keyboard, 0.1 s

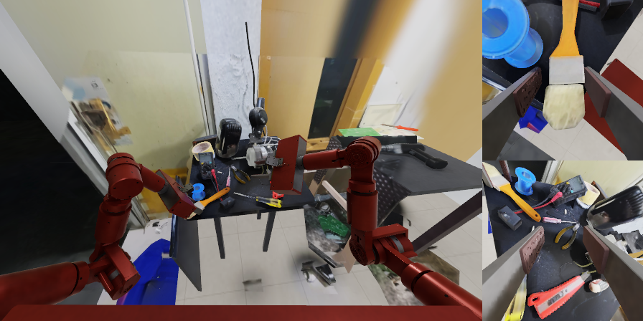R 57 372 432, -62 58 53, 24 -50 83, 46. L -167 498 367, 32 90 29, 66 0 -75, 49. Base. Head 0 37. Camera 513, 0 61 79, 100 0 0

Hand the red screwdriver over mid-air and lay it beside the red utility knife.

L> x1
